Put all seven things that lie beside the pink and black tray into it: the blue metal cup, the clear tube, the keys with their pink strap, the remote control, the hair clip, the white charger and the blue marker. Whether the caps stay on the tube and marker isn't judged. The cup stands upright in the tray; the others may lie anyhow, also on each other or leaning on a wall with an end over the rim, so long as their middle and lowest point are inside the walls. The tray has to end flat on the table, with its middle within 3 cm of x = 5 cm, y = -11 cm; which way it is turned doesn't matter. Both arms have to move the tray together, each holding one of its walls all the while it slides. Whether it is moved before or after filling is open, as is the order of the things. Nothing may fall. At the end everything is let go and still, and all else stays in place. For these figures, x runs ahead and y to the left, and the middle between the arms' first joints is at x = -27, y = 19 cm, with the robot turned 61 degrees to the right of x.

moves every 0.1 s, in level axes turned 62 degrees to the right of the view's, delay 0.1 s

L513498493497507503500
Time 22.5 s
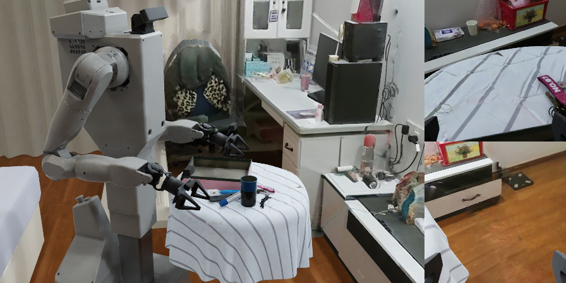C542 R547667402570536561566500425089e424654301 L466663496569534564567503426089e350655387

L524496487494513507500
L539490482493521511500
L547484481493524513500
L551484480494527515500
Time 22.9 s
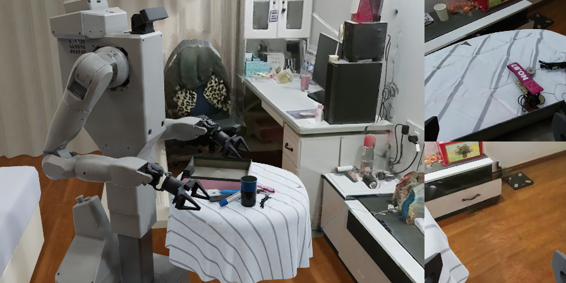C542 R547667402570536561566500425089e424654301 L476663488576548544550502413089e350658399

L550486480494528517500e494481663
L537489487496520512500e487473649
L542493482497525519500e493437705
L552495475497533526500e520404740
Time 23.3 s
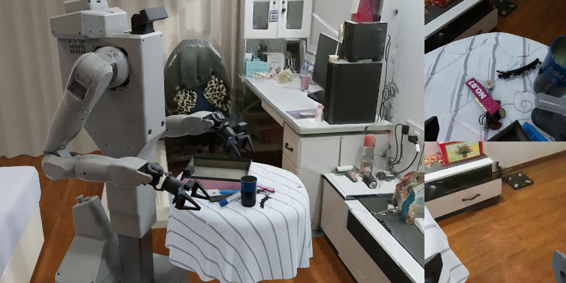C542 R547667402570536561566500425089e424654301 L491658481579556524529499404089e353658427

L563495470498540532500e554372760
L569498469500546539500e588339768
L570510470503550545500e614316763
L571522471507554552500e640294755
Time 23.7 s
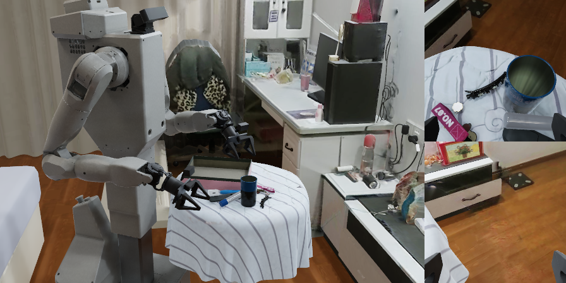C542 R547667402570536561566500425089e424654301 L503653473582556510514498401089e357655447

L564530478510553554500e646284743
L557537488513552555500e650279730
L544541501514547555500e639282715
L533544513516542554500e628287702
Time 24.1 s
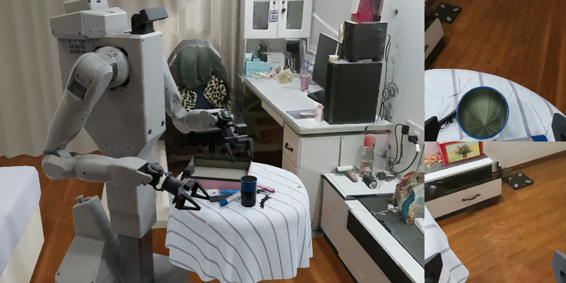C542 R547667402570536561566500425089e424654301 L515649460582557494496496400089e367651462

L522546526517537553500e617292688
L513547537518533551500e606297675
L505547548519528550500e596304662
L499547557519524548500e586311650
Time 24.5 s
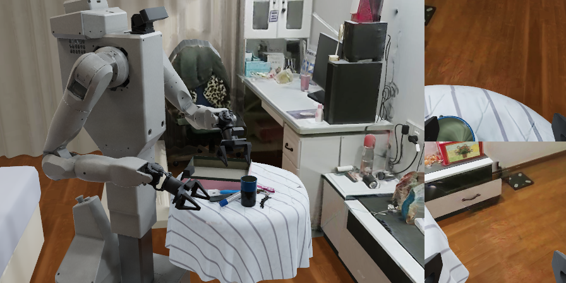C542 R547667402570536561566500425089e424654301 L523649449577561482481496402089e378645475

L493546565519520545500e576319637
L489544572519517543500e567328625
L486541577519513540500e559337614
L484538582518510537500e550348602
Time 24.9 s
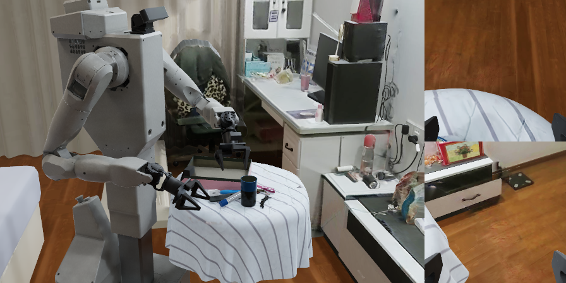C542 R547667402570536561566500425089e424654301 L527652444568568474468496405089e387634488

L482534584517507534500e543358591
L482530584516504531500e536369581
L482526584515502528500e530381570
L482521581514500525500e524394560
